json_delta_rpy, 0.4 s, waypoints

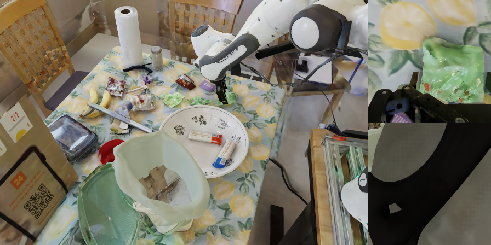R 450 -452 20, -37 -7 -93, -16 99 -1, 89. Camera 441 465 902, 13 -63 -76, -98 -21 0

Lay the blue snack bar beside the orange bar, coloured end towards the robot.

{"arm": {"position": {"x": 34.4, "y": 32.4, "z": 83.4}, "rotation": {"roll": -1.9, "pitch": -0.8, "yaw": -8.4}}}
